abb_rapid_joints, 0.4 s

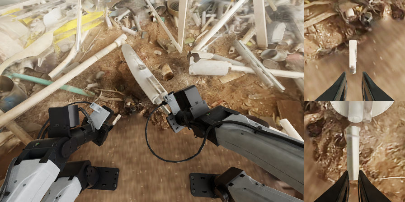R joints 32 76 34 -20 -3 -4, 238 -67 44, 35 29 -89, 61 -79 -1, 16. L joints 8 42 15 -34 20 31, 188 198 42, 50 -28 -82, -48 -88 0, 25. Camera 54 2 544, 45 4 -89, 5 -100 -1
T_ROB_R: MoveAbsJ [32.3,76.3,33.6,-20.2,-2.9,-4.3], vmax, fine, tool0;
T_ROB_R: g_MoveTo 16.0;
T_ROB_L: MoveAbsJ [8.1,41.6,15.2,-34.2,20.0,31.4], vmax, fine, tool0;
T_ROB_L: g_MoveTo 24.7;

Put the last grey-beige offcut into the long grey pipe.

T_ROB_R: MoveAbsJ [32.5,76.3,35.4,-19.5,-2.3,-4.3], vmax, fine, tool0;
T_ROB_R: g_MoveTo 1.3;
T_ROB_L: g_MoveTo 24.4;
